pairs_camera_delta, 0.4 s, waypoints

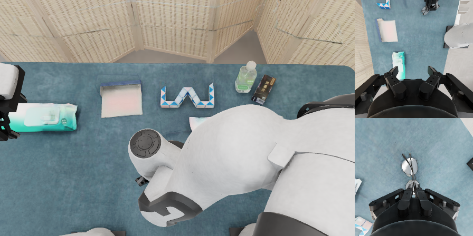R -73 188 854, -1 41 91, -76 59 -28, 6. L -388 -1 630, 0 38 92, 3 92 -38, 85. Camera 903, 0 -39 -92

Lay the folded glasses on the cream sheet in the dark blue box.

R: position x=-89 y=-154 z=+16 rotation rx=+1.3 ry=-9.7 rz=-23.4 grip=-6 | L: position x=+0 y=+0 z=+0 rotation rx=-0.1 ry=+0.0 rz=+0.0
